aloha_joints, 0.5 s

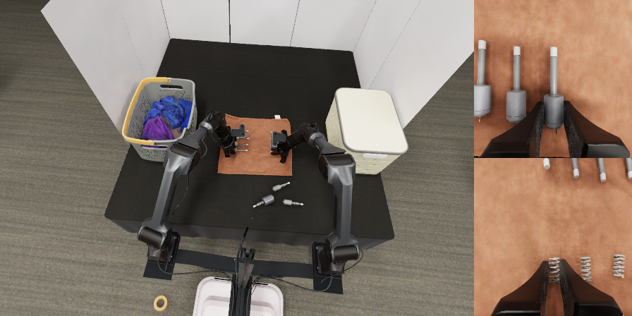R joints 13 138 -99 36 50 -100, 469 -107 20, 10 50 -86, 100 -5 8, 11. L joints -16 142 -115 -19 63 76, 461 85 25, -1 -30 -95, -100 -7 4, 21. Camera -198 22 1031, 52 3 -85, 7 -100 0
[-0.282, 2.480, -2.000, -0.340, 1.107, 1.329, 0.21, 0.227, 2.403, -1.726, 0.623, 0.872, -1.738, 0.11]

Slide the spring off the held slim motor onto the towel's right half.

[-0.283, 2.484, -1.981, -0.335, 1.074, 1.336, 0.10, 0.221, 2.405, -1.726, 0.630, 0.893, -1.742, 0.06]
